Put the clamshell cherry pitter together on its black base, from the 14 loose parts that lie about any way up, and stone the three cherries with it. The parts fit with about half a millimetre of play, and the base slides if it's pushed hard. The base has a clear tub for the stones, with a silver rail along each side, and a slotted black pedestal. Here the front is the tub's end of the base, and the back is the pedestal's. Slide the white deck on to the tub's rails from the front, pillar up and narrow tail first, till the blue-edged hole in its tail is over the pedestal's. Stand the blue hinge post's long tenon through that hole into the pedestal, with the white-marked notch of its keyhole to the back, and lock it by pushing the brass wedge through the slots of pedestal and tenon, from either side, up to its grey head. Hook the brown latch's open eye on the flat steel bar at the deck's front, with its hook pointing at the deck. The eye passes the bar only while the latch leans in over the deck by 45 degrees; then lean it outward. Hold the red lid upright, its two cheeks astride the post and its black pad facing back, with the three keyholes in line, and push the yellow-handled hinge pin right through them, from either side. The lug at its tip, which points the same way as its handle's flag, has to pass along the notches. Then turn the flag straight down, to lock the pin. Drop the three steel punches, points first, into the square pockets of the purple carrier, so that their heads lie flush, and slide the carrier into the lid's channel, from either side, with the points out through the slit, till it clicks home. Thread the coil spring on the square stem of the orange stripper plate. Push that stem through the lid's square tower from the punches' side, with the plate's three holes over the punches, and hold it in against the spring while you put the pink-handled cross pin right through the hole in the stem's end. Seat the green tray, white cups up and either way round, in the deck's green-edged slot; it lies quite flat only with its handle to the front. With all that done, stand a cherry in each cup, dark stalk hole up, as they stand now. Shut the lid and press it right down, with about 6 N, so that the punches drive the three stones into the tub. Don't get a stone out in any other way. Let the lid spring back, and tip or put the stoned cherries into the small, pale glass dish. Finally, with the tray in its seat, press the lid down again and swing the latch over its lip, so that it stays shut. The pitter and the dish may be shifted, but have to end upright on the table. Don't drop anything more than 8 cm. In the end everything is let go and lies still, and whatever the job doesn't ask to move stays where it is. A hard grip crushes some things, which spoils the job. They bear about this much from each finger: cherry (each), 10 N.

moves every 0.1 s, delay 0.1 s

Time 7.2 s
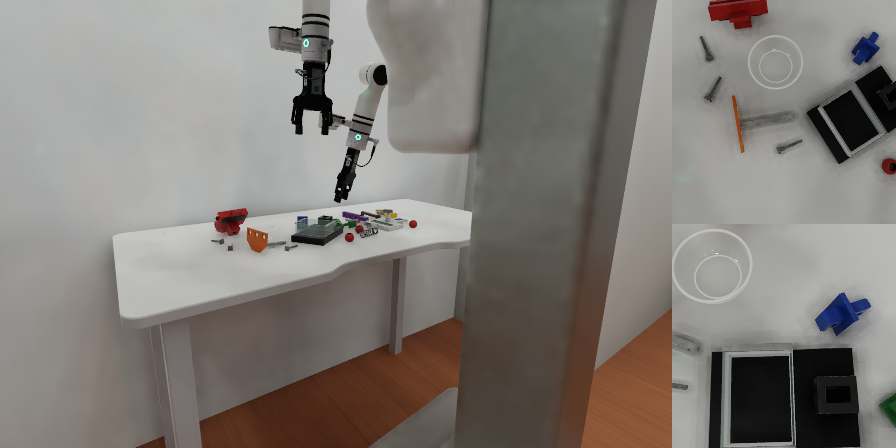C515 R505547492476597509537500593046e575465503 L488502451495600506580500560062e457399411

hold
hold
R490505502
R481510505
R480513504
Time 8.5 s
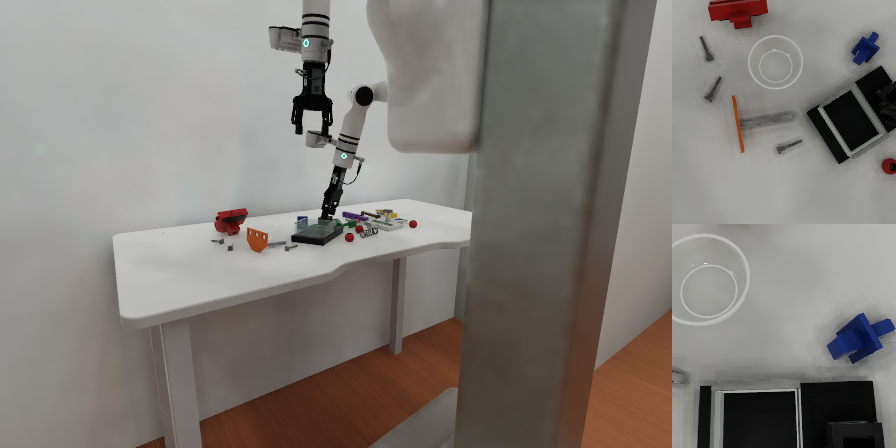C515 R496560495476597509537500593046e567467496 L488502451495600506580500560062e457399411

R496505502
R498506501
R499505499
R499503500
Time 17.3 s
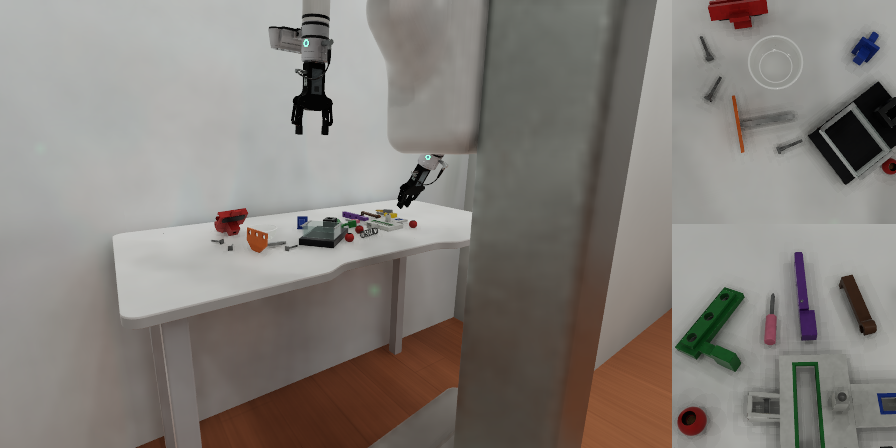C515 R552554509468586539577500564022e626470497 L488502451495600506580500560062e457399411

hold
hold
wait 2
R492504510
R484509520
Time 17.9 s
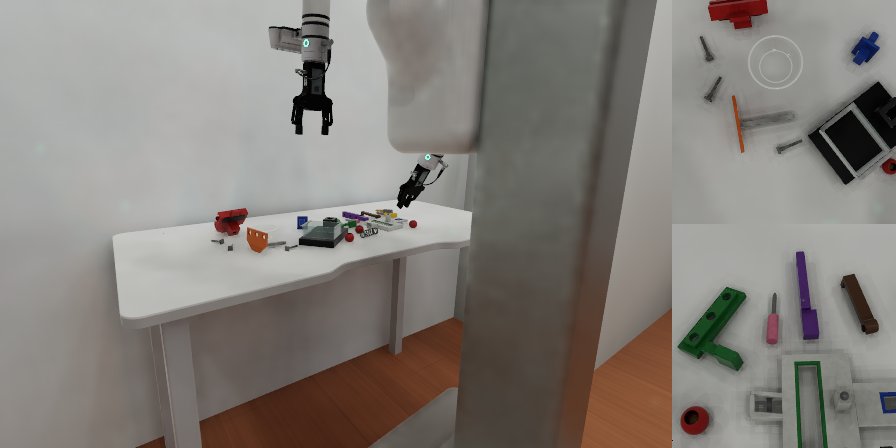C515 R551555509468587538577500564022e625471497 L488502451495600506580500560062e457399411

R482511523501501500500
R485512517
R489509510
R492509508
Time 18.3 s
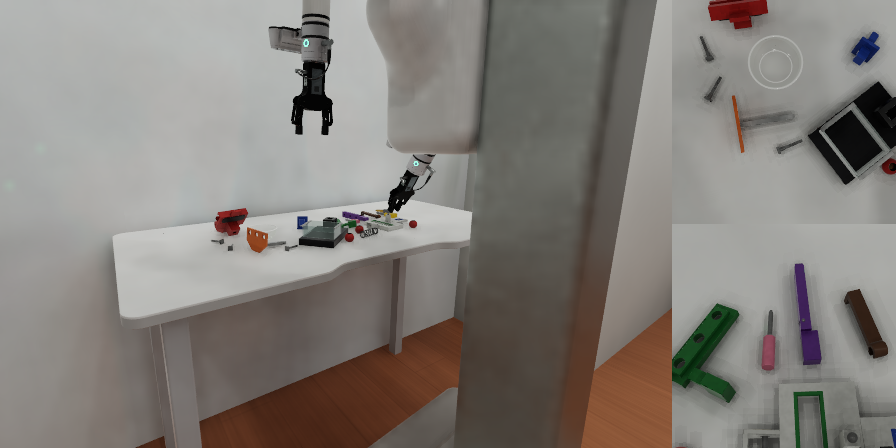C515 R546559516469586539578500563022e620471500 L488502451495600506580500560062e457399411

R494511506
R495510505
R495507504
R496505504
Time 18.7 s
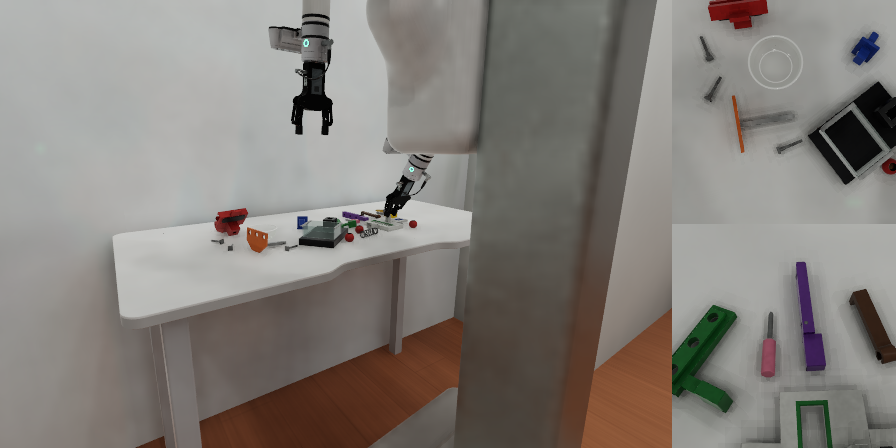C515 R543564518469587539578500563022e618472499 L488502451495600506580500560062e457399411

R497505503
R497506503
R497505503
R498504503
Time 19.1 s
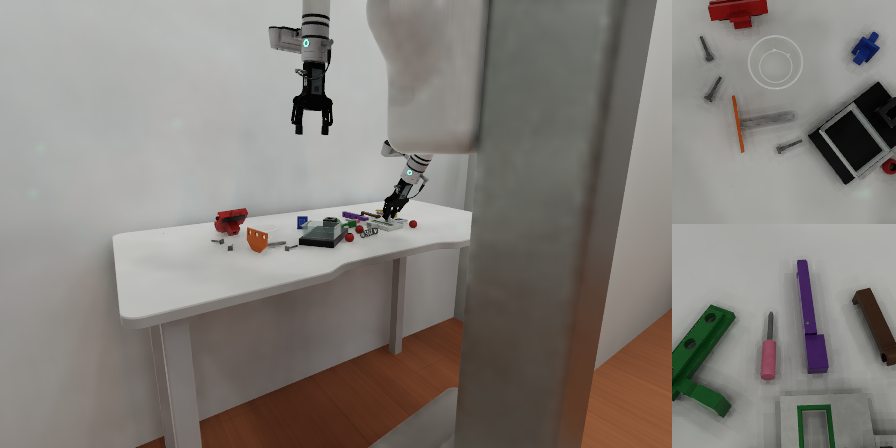C515 R543566519469587539578500563022e617473499 L488502451495600506580500560062e457399411

R498503502
R498502502500500500493
R498501501500500500493
R499501501500500500480
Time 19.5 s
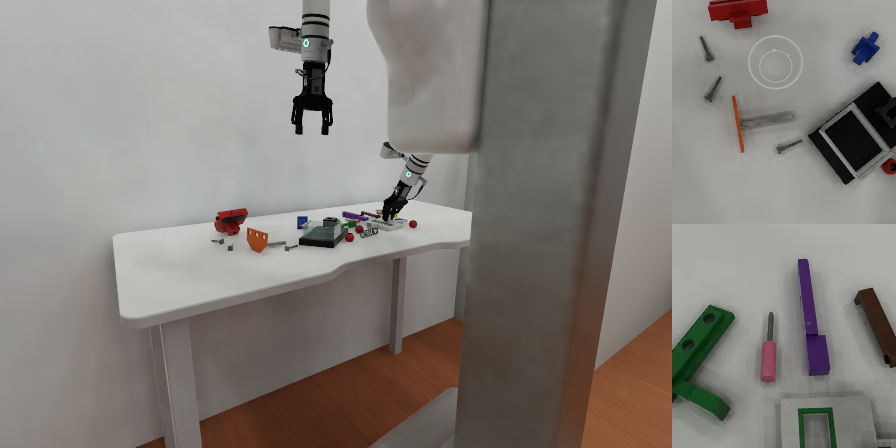C515 R542567520468586539578500563016e616473499 L488502451495600506580500560062e457399411

R500500501500500500483
R500500501500500500488
R500500501500500500488
R500500501500500500488
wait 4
R500491501 L500503504501504499472
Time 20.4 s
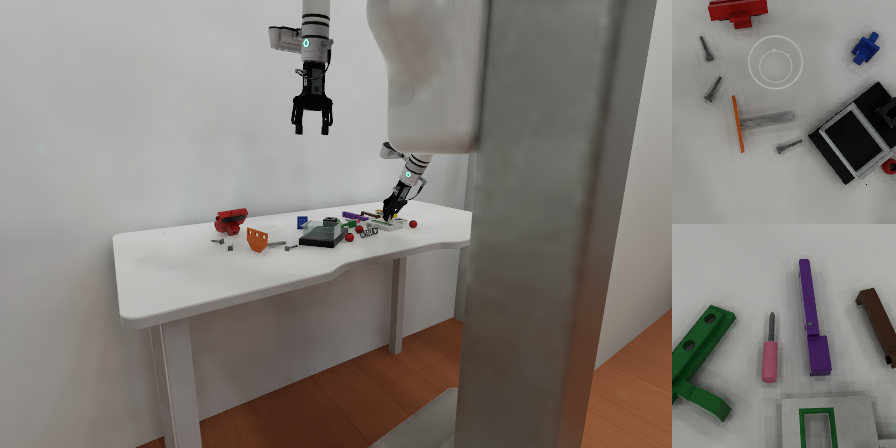C515 R542567520468587539578500563012e616473499 L488502451495600506580500560062e456399411

R500481501 L500506507503508499472
R491472499499497500490 L500509510505510499483
R485469496498494500490 L501510511505512499500
R485474498498495501490 L500508508504509499500
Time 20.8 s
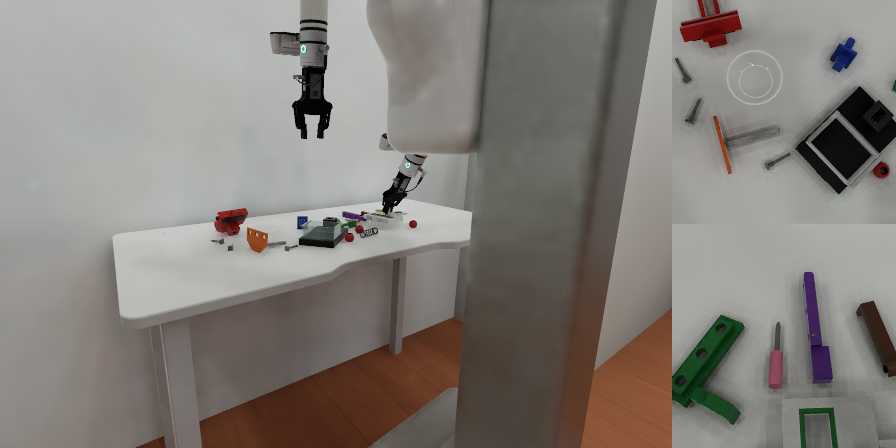C515 R539557519467588536575501566012e615468504 L487505455497599513588496547035e455401410

R484476497497494501490 L501508507503508499500
R481474495497492501490 L500509508504509499500
R475470495497491502490 L501510509505510499500
R486482497498495501490 L501507503502506499500
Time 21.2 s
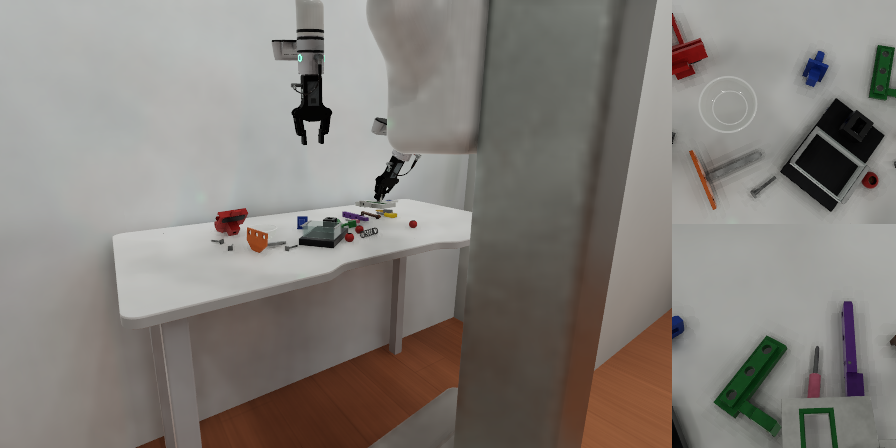C515 R532548517463589527568505573012e612460510 L487508459501598520594492534034e453404409

R483483497497494501490 L501507504502506500500
R478480492495491501490 L500508508504509500500
R470472495496491503490e487480511 L501510509505510500500
R484485497498495501490 L501507504503505500500
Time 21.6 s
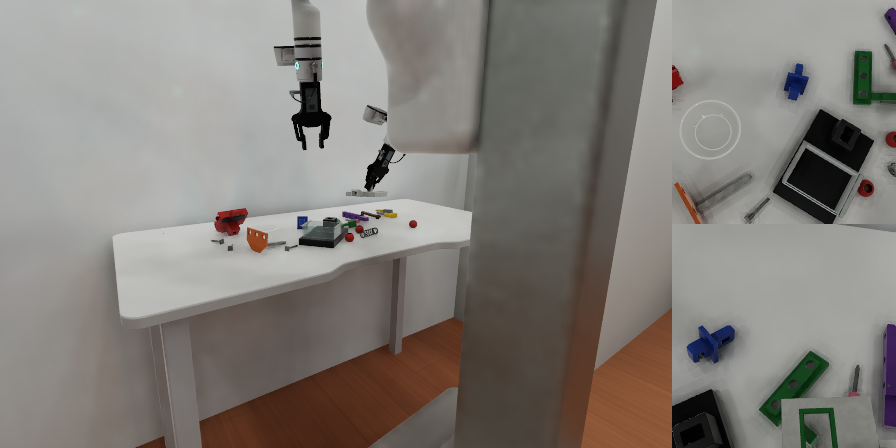C515 R523539514459590518559511580012e607453514 L487511463503597525597491523034e451407408

R482488496497494502490 L502507504503507500500
R475487492495490502490 L501509509505510500500
R469482493495490503490 L501510508505510500500
R469488492495489503490 L501511509505510500500
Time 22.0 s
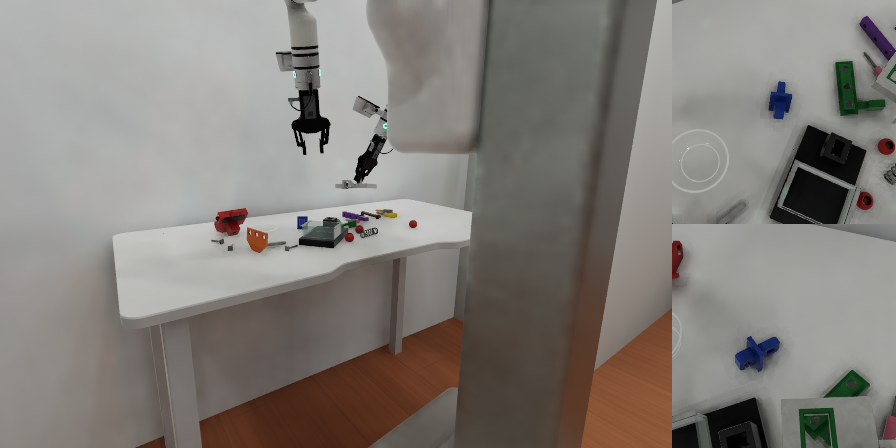C515 R516535512456589509550516585012e603449516 L487513465505595530599491512034e449410407

R466492490495488504490 L501511510506511501500
R471495490495491504490 L500510508505509501500
R475499490495493503490 L501509507504508501500
R479503492495493502490 L501508507504507501500
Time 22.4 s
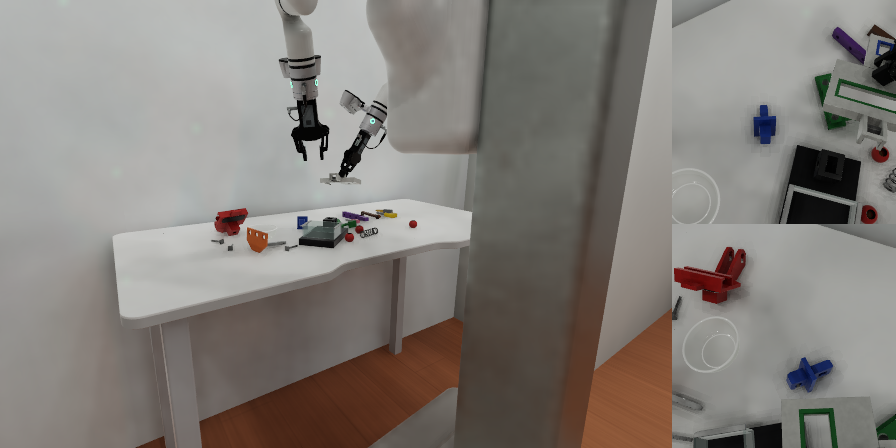C515 R503533509452587495533523591012e596447516 L487517470509592538600493494034e448414405

R480502491496494503490 L501507506504506501500
R484502492497496503490 L500506505503505500500
R488502493498496502490 L500505504502504500500
R491502495498497501490 L500504503502502500500
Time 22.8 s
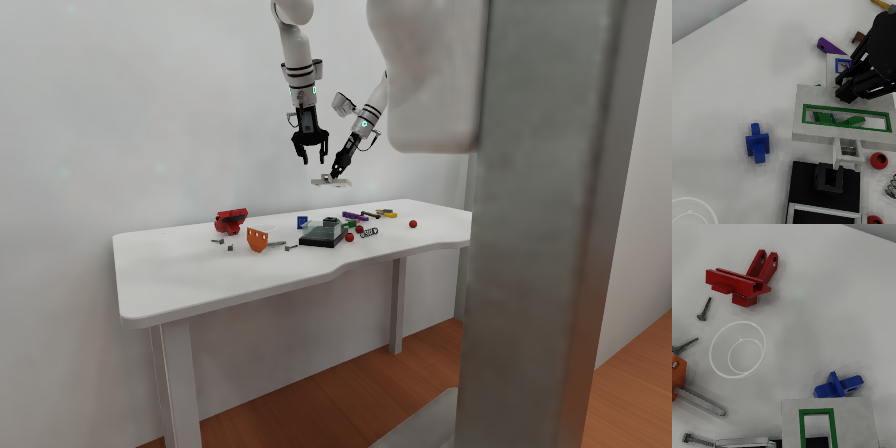C515 R497534507450586489526527593012e592449515 L487519472511591541599494487034e447417404

R492503495498498501490 L501504502501503501500
R493503496498498501490 L501504502501503501500
R492502495498497501490 L501503503502503500500
R492502495498498501490 L501503502502503500500
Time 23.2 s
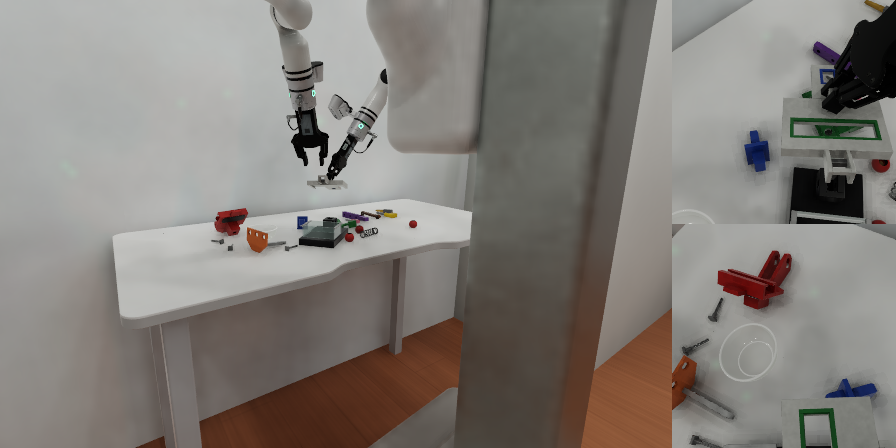C515 R494535506449585485522529593012e589452514 L487520473511590543598496482034e446418404

R494503495498498501490 L499503502
R497502497 L500502501
R499500497
R499500497
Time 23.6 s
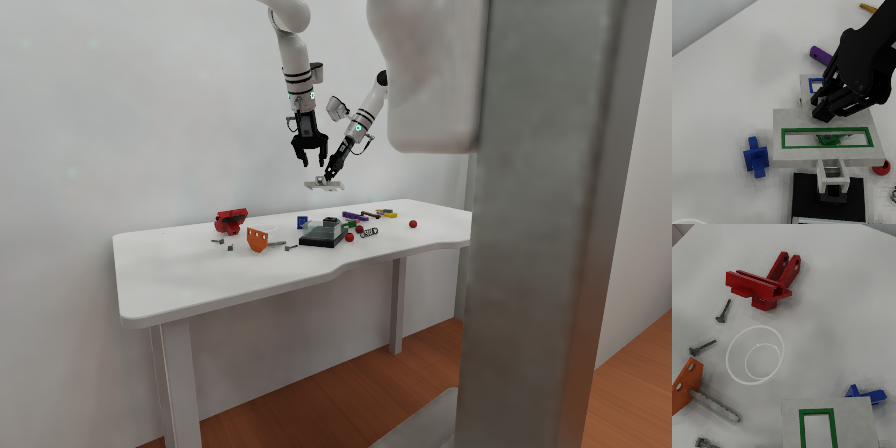C515 R493536505448584483520531593012e588453514 L487521474512589544598496481034e446419404

R499500498
R499500498
R499499498
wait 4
L503503511
L507506521
L509509522
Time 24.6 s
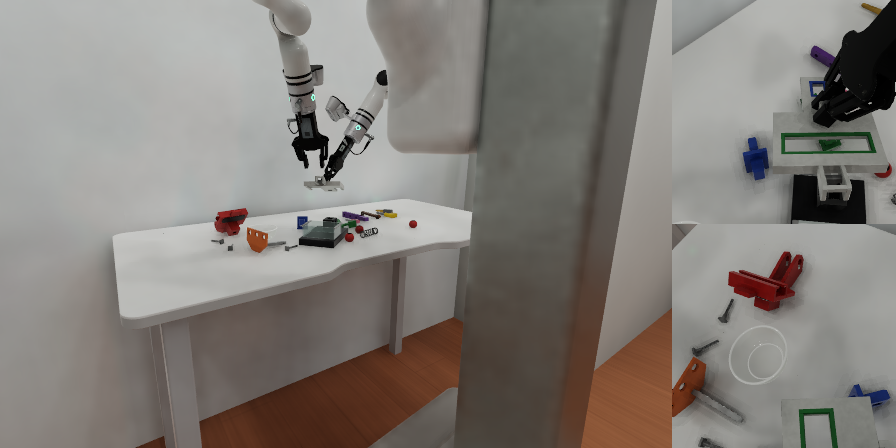C515 R492536505448584482520531593012e587453513 L488522477512589544598496481034e447420406

L508513518
L505516513
L504515510
L503510505
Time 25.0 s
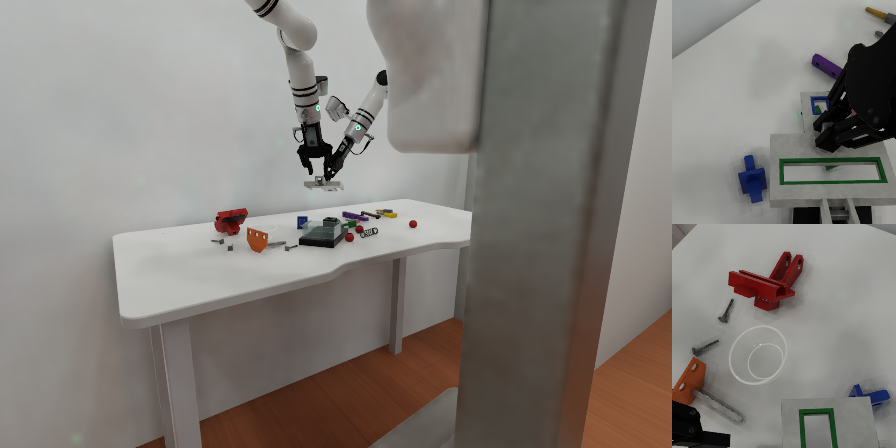C515 R492536505448584483520531593012e587453513 L490528484512589544598496481034e449426413

L502508504
L502509505
L502509504
L502506503
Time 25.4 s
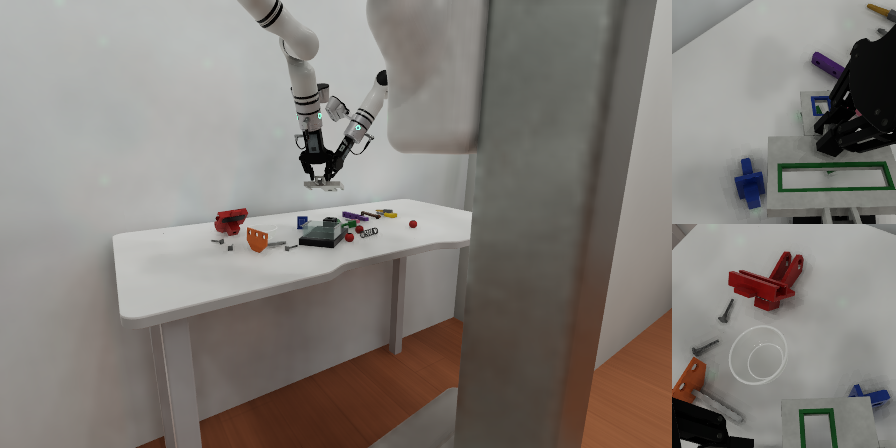C515 R492536505448584483520531593012e587453513 L491532485512589544598496480034e450429415

L501506503
L501506504
L500505502
L500503502
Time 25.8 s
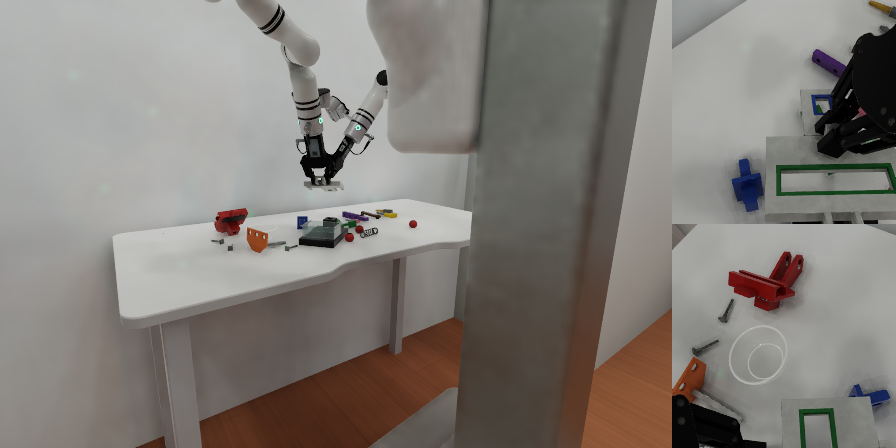C515 R492536505448584483520531593012e587453513 L491534486512589544598496481034e450431417

L500503502
L500502502500500500493
L500501501500500500493
L500500500500500500479
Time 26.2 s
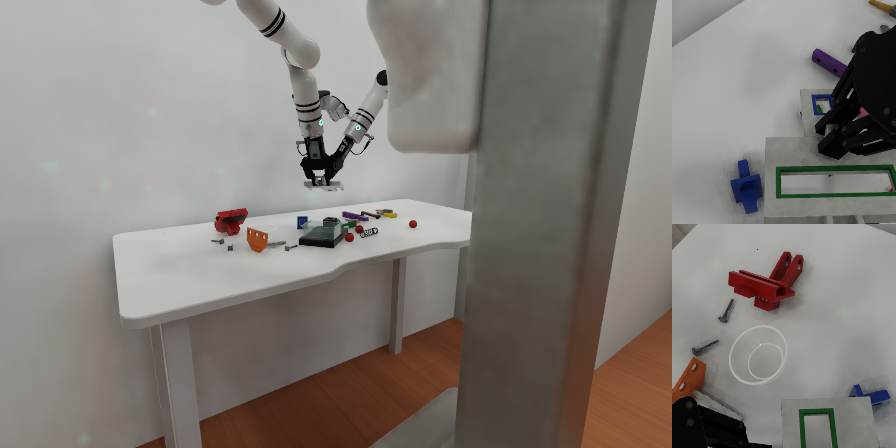C515 R492536505448584482520531593012e587453513 L491535487512589544598496481029e451432417

L500500500500500500482
L502500501500500500488
L502500501500500500488
L501500500500501500488
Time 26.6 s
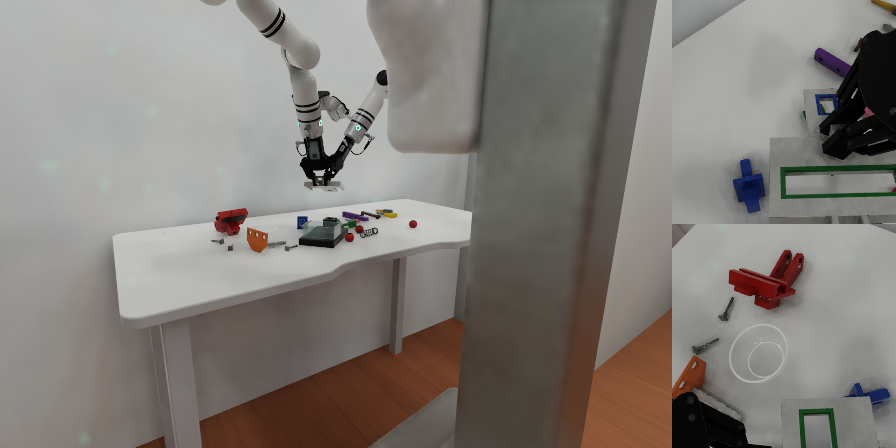C515 R493536504449584482519531593012e587453513 L491535487512589544598497481024e451432417

hold
hold
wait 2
R500500501500500500514
R500500501500500500511
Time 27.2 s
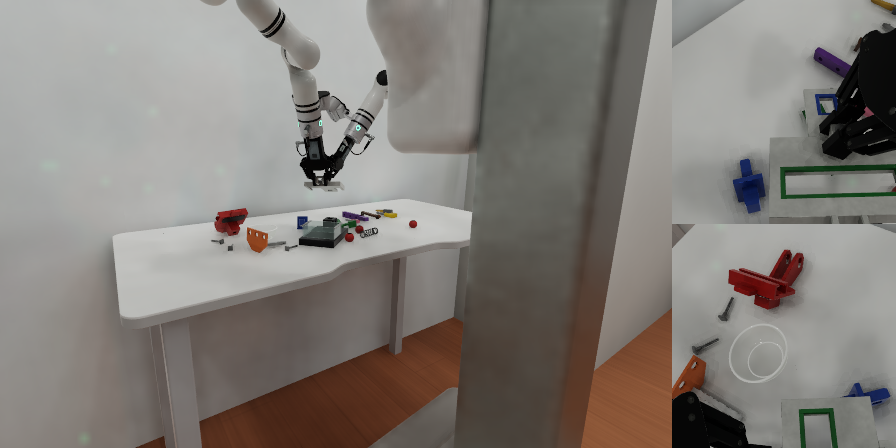C515 R492536505448584482520532593013e587453513 L491535487512589543598497480024e451432417

R500500500501500500509
R503502499 L498500501
R503502499 L498500501
R503502501
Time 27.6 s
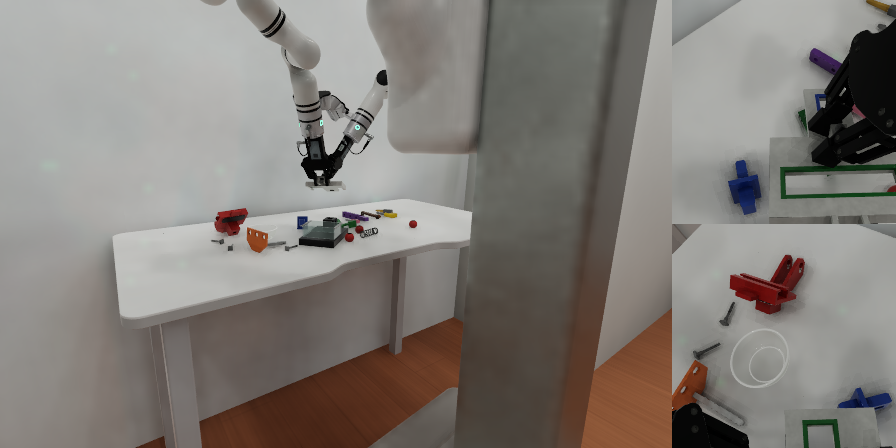C515 R492535504448584483519531593022e588453514 L492535487513589544598496480024e451432417

R506494502
R510487503
R513480505
R514477506
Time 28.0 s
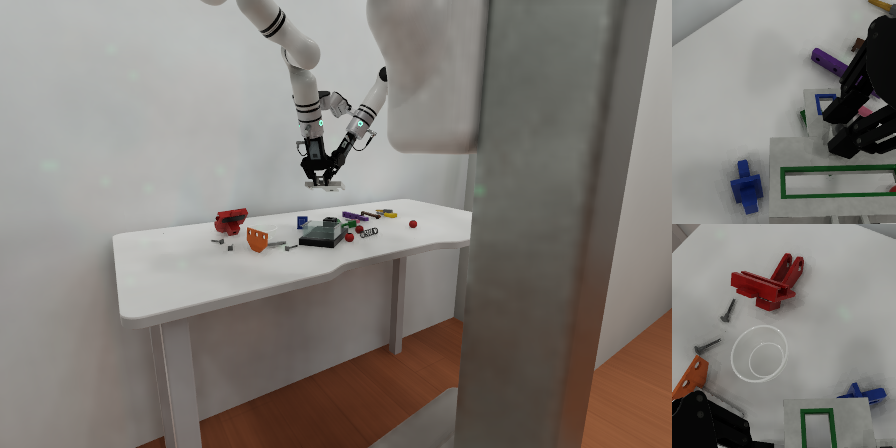C515 R495532505448584483519531593022e590451515 L491535487512589543598496480024e451432417

R509486505
R504496502
hold
hold
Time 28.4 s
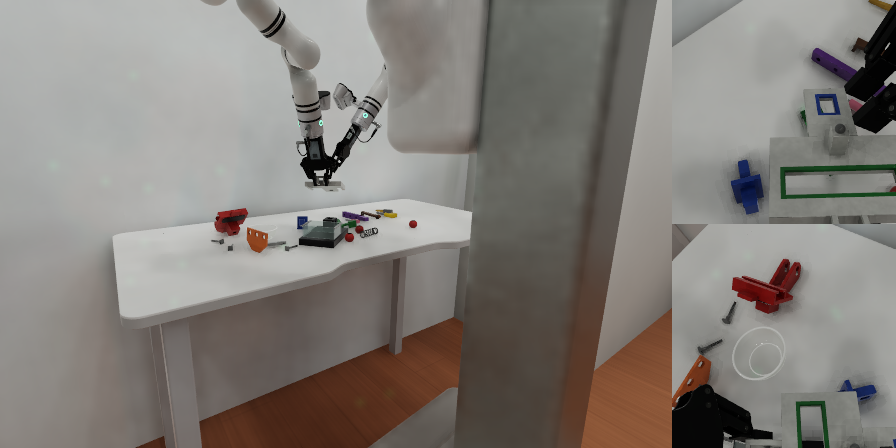C515 R497527507448584483519530593022e593448516 L491535487512589543598496480024e451432417

hold
hold
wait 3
L498501488
L496503476501500500490
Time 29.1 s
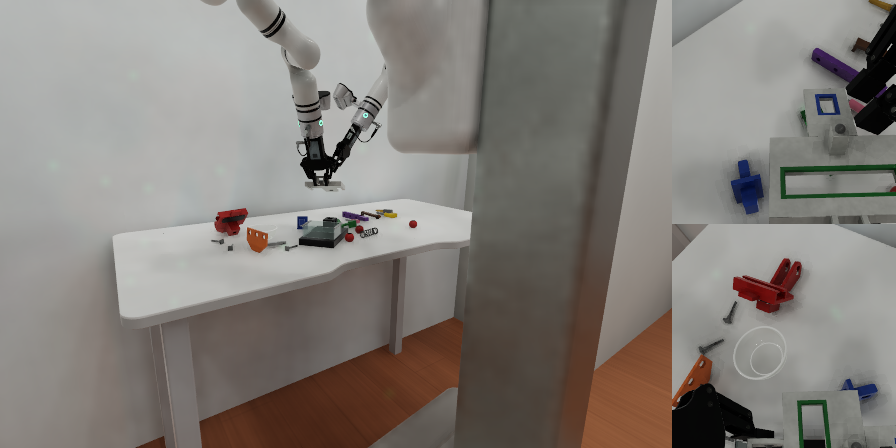C515 R498527506448584483519531593022e593448516 L491535486512589544598496480024e450432416

L493506467503500499490
L492506465505501499490
L493506466505501499490
L494507466505501499490
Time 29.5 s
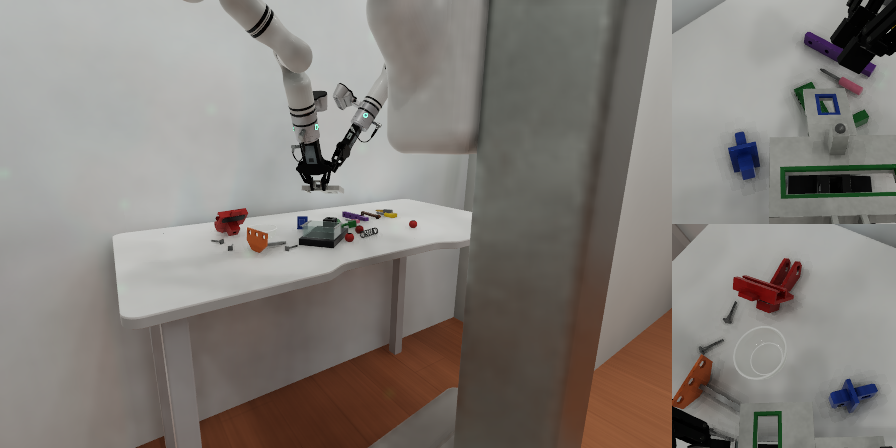C515 R498527506448584483519531593022e593448516 L490537474514587548597497478024e446437403

L494509465505501498490
L494510463504500498490
L493511464504500499490
L494513464505500499490
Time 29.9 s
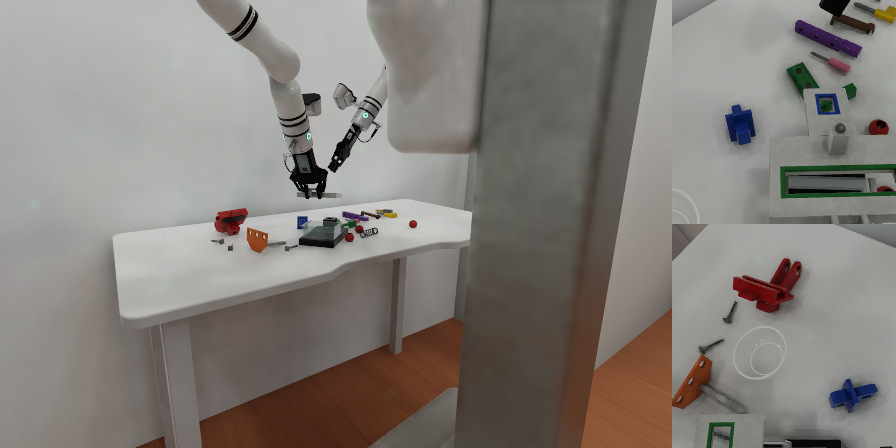C515 R498527506448584483519531593022e593448516 L488540461516582555597498475024e444442383

L494514464505500499490
L494519466505500498490
L494523470505501498490
L496523472505501498490
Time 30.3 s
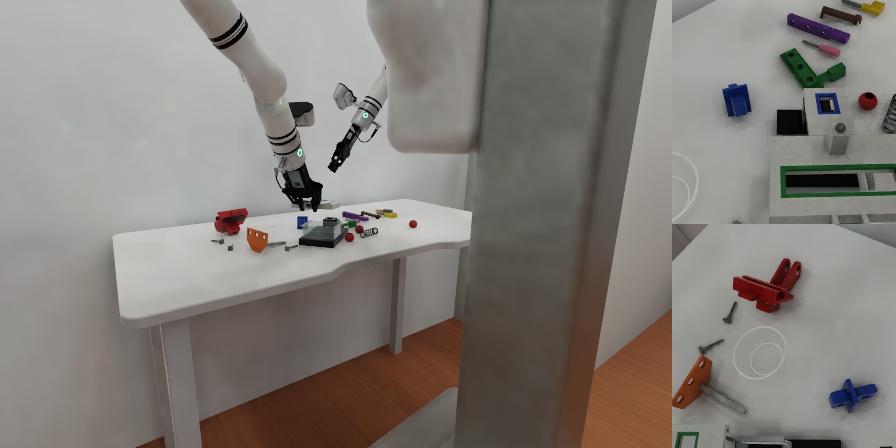C515 R498527506448584483519531593022e593448516 L485546449518577561596499473024e450447363

L500513483503500498490
L501514492502499498490
L501515500504501499490
L501516498503500499490
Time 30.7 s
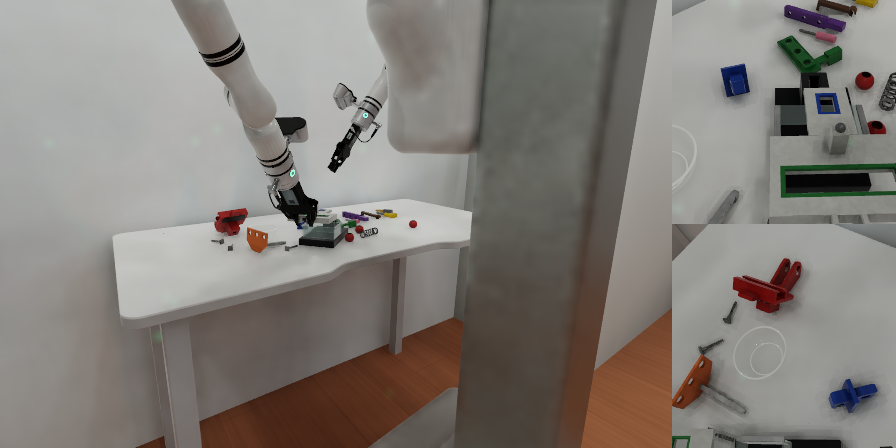C515 R498527506448584483519531593022e593448516 L483553443519573565596500472024e456453354

L503512500503500499490
L503507500
L503506501
L502505503501500499490
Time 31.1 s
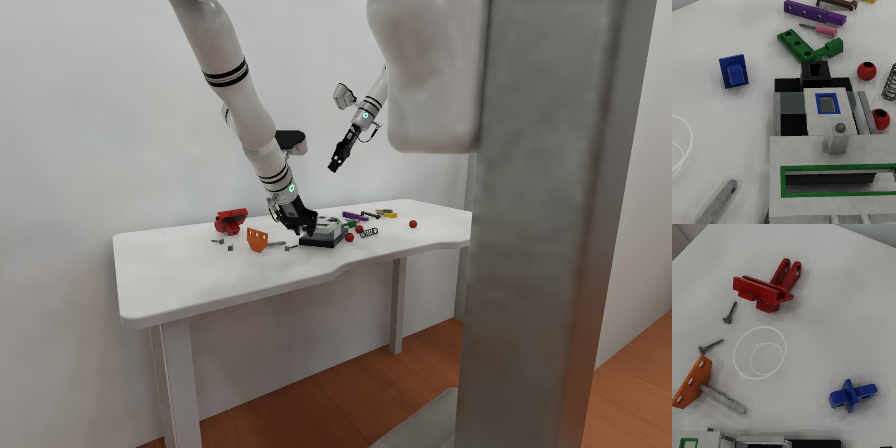C515 R498527506448584483519531593022e593448516 L484558443520571567596500472024e460458353

L501506504502500499490
L502503503
L503504502
L503505503502501499490
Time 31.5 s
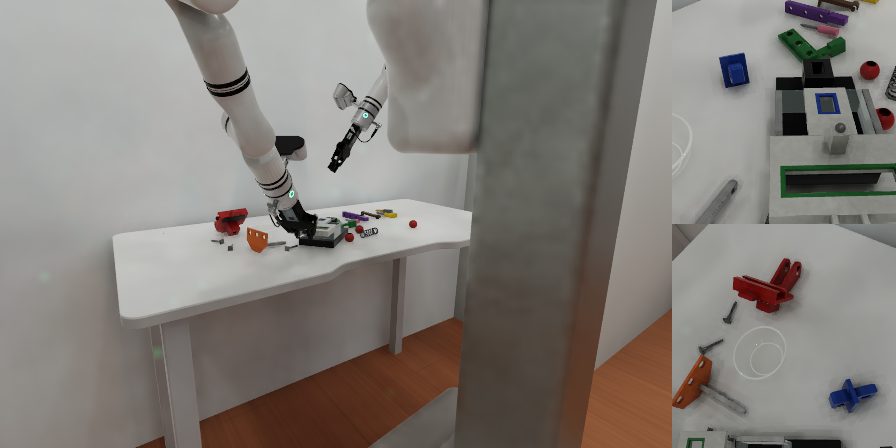C515 R498527506448584483519531593022e593448516 L484560444520570568596500472024e461461353

L502503503
L503501501
L502499500
hold
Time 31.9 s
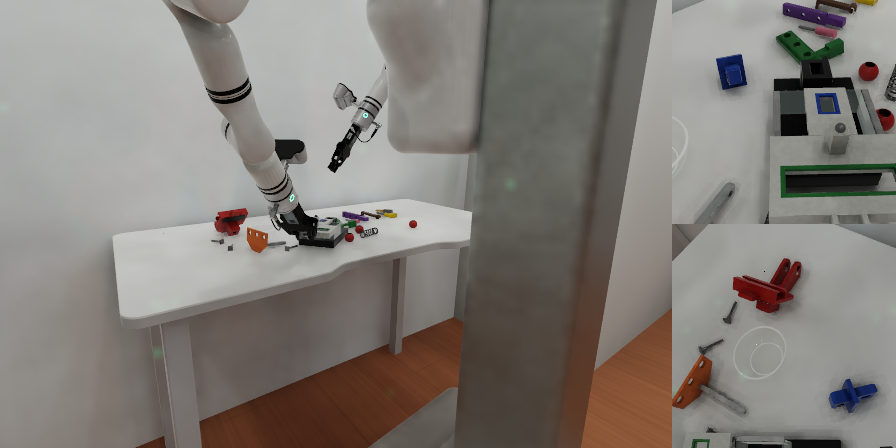C515 R498527506448584483519531593022e593448516 L484561445521569569596500471024e462462354

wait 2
L500500501
L499501503
L499501503
L501500502
L502500502
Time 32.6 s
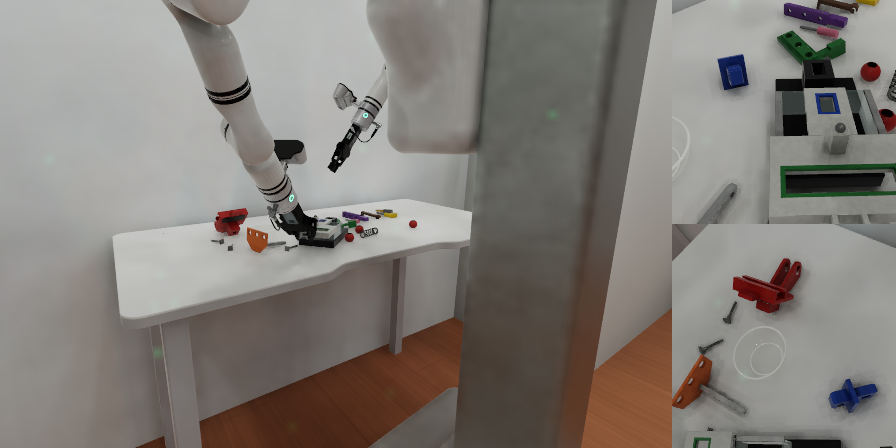C515 R498527506448584483519531593022e593448516 L484561446521569569596500471024e462463354

L502500502
L502500502
L501500502
L501500503
L501500502
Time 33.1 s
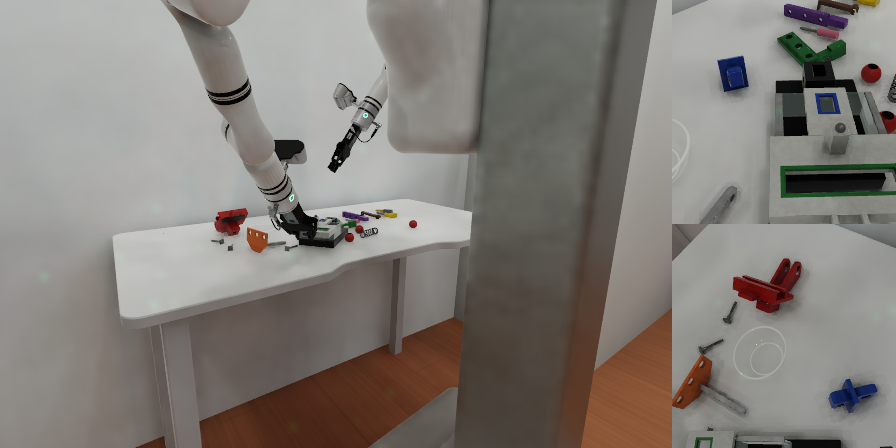C515 R498527506448584483519531593022e593448516 L484561447521569569596500471024e462463355

L502500502
L502500502
L503500502
L503500502
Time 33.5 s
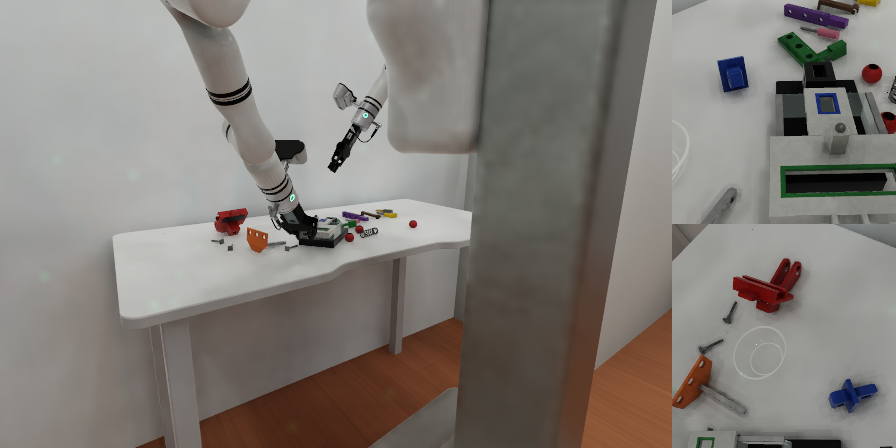C515 R498527506448584483519531593022e593448516 L484561447521569569596500471024e462463355

L502500503
L502500503
L501500502
L501500502
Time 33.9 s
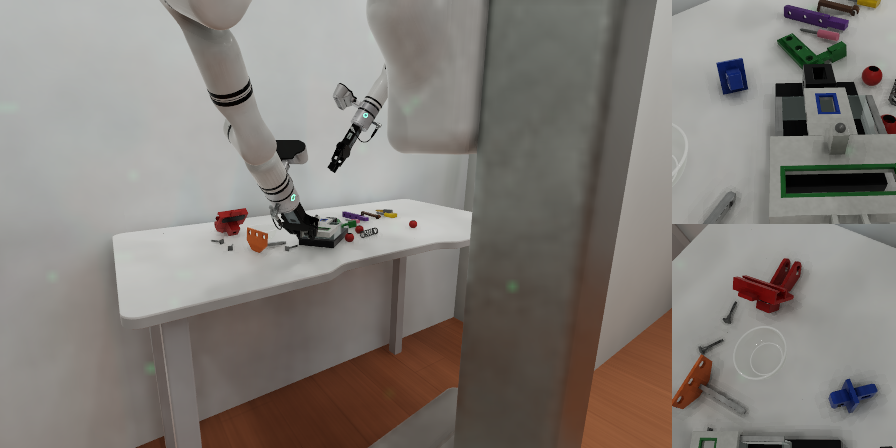C515 R498527506448584483519531593022e593448516 L484561448521569569596500471024e462463355

hold
hold
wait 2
L502500502
L502500504
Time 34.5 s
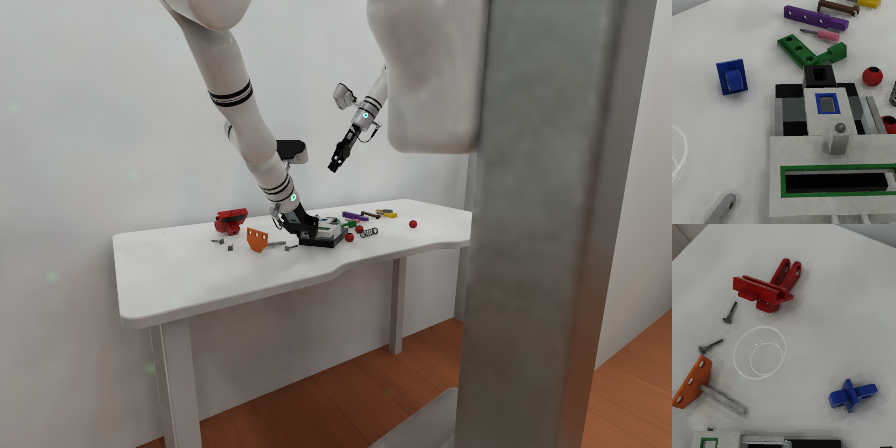C515 R498527506448584483519531593022e593448516 L484561448521569569596500471024e461463356

L503500507
L503500507499500500490
L503500508
L503499508
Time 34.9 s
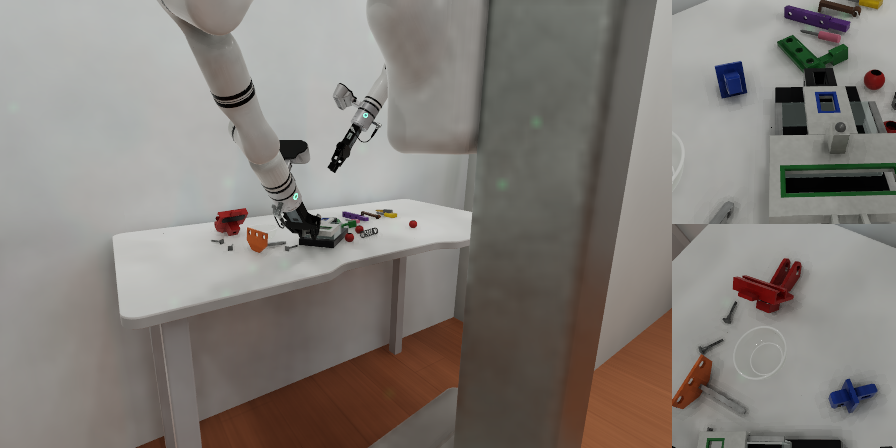C515 R498527506448584483519531593022e593448516 L485561450521570569596500471024e461464358

L504499509
L504499511
L505499512
L505498513500500500490
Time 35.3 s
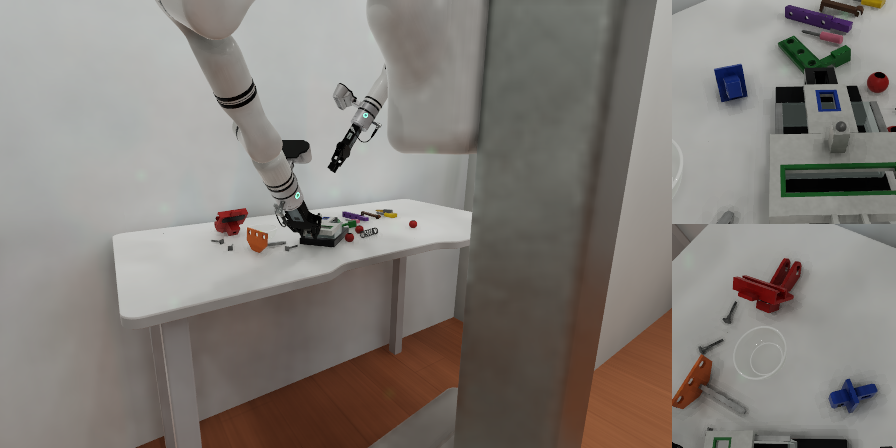C515 R498527506448584483519531593022e593448516 L486562453521570568596500471024e460464360

L506498512
L500500500
L500500500
L499500494
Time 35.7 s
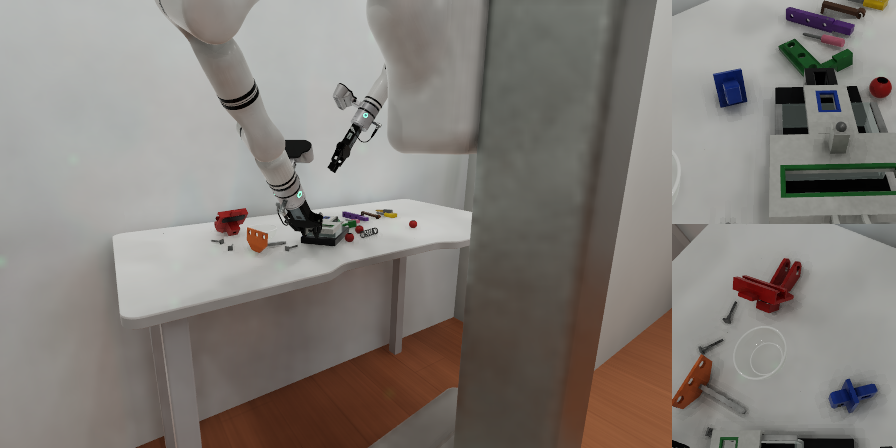C515 R498527506448584483519531593022e593448516 L486562455521570568596500471024e459465362

L499500495
L499501497
hold
hold
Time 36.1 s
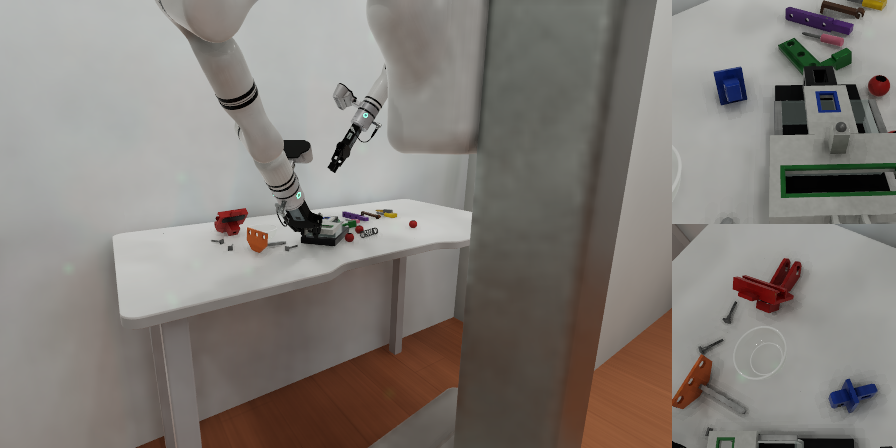C515 R498527506448584483519531593022e593448516 L486562454521570568596500471024e459465361

hold
L499500497499500501490
L499500495
L499500495499499501490
L499500496
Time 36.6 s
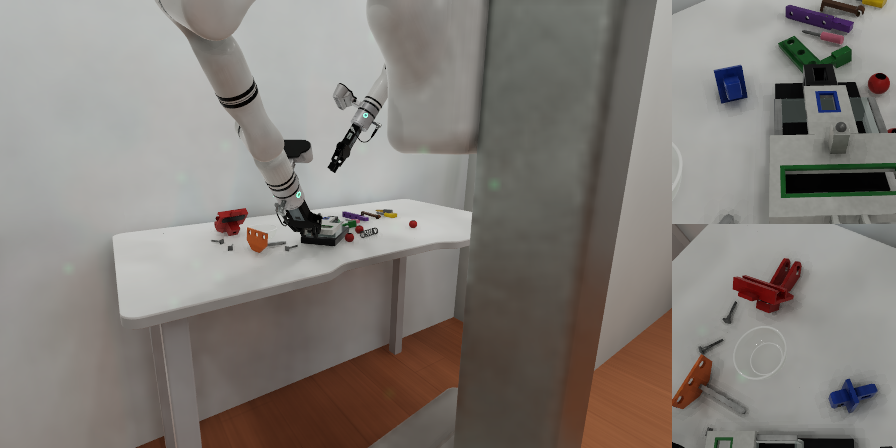C515 R498527506448584483519531593022e593448516 L486561453520571568596500472024e459464360

L499500498
L499501500
hold
L499501501
L499500501
L500500501
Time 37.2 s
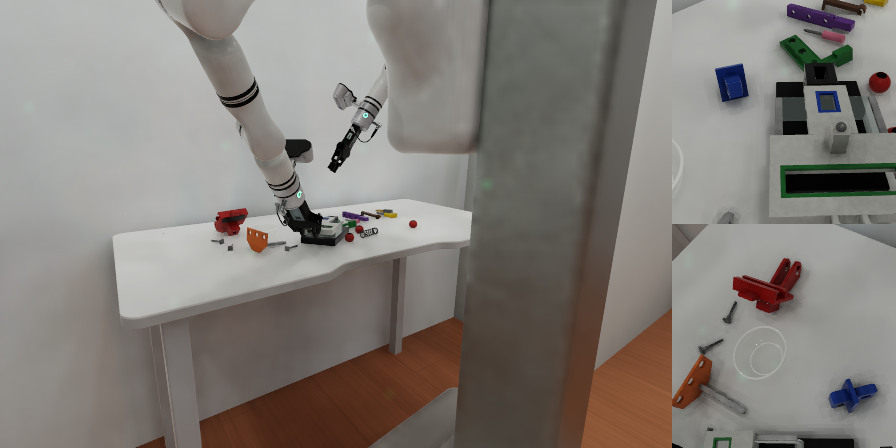C515 R498527506448584483519531593022e593448516 L486561453519571568596500472024e460464360

L500500501
L501500501
L501500502
L501500502
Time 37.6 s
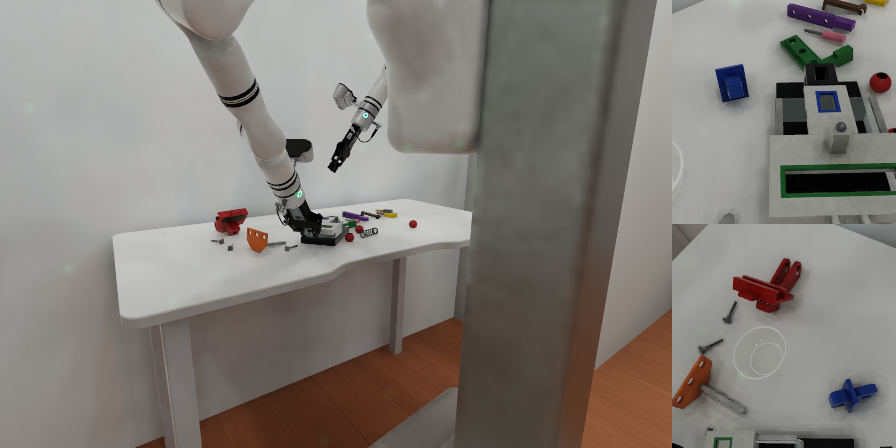C515 R498527506448584483519531593022e593448516 L486561453519571568596501472024e459464361

L501501502
L501501502
L500501502
hold
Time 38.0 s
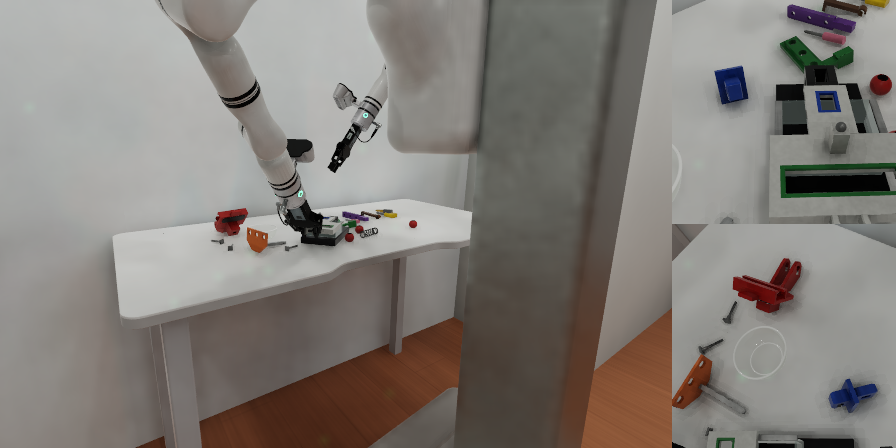C515 R498527506448584483519531593022e593448516 L486561454519571568596500472024e459465361

L499500501
L499500502
L500500502
hold
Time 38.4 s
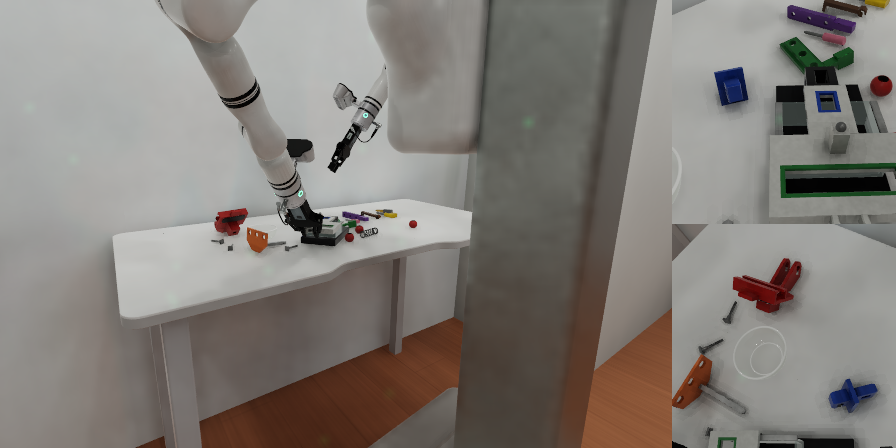C515 R498527506448584483519531593022e593448516 L486561455519571568596500472024e459465362

L501500502
L501500502
hold
hold
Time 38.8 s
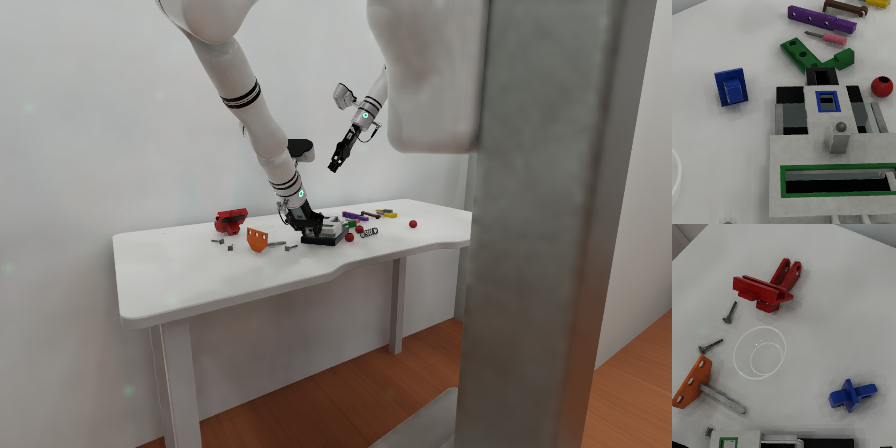C515 R498527506448584483519531593022e593448516 L486561455519571568596501472024e459465362

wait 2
L500500501499500500490
hold
L499500501
L500501501
